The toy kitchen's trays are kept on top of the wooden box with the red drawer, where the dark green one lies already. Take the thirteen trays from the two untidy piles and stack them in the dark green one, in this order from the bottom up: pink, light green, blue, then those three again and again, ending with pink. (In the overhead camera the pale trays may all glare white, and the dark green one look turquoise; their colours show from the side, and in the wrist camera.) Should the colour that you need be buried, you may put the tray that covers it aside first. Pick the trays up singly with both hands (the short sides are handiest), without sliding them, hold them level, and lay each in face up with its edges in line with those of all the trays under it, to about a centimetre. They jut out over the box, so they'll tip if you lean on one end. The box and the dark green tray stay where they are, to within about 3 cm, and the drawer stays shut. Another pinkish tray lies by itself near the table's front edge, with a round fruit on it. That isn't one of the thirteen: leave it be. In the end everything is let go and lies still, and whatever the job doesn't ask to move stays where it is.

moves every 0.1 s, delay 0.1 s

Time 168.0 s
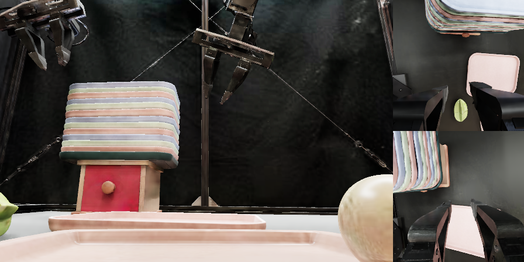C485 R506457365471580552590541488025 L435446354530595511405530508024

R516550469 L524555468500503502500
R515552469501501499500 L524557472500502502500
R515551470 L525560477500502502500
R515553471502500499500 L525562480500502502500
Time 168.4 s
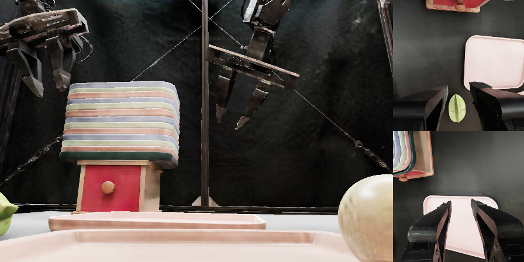C485 R511472353470579553589543485025 L444464342531595509405530509024

R514554474502501497500 L524563486500502503500
R514553475502500497500 L523562488500502502500
R513548478501500497500 L521558492
R513545480501500496500 L520554494500501502500
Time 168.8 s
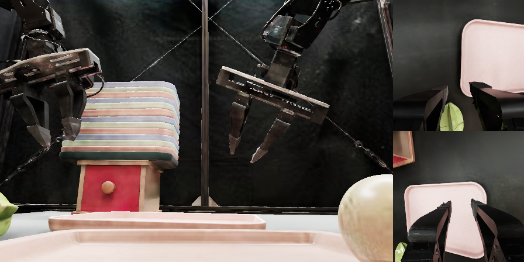C485 R514487344470579554588545484025 L453485336530595508405529511024

R511539484502500496500 L516544497
R511534488502500497500 L512538498
R508523494502500497500 L505524499
R507516499501500496500 L501512499
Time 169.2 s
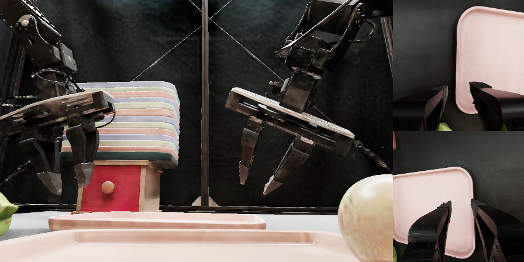C485 R516497337470578554588545483025 L460499335529595507405529511024

R506511502501500496500 L498505500
R506510503501501497500 L497504501
R506509503501501497500 L497504501
R506509503501500497500 L497504501
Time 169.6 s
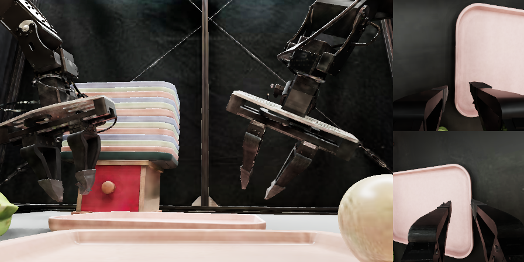C485 R516498337470578554588545483025 L460501335529595507405528511024

R505507502 L498502501
R503504502 L498501500
R501502502
R501501502
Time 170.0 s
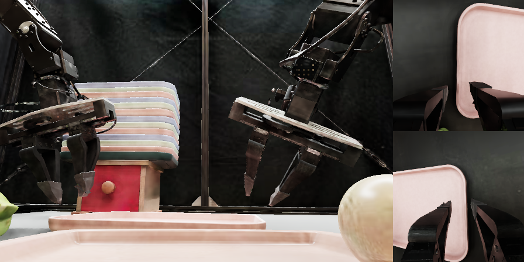C485 R518500337472579555589543484025 L460501335529596508405528511024

hold
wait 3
R499505500 L501505500500501500500
R498510500 L503511500
R497514500501501500500 L504514500
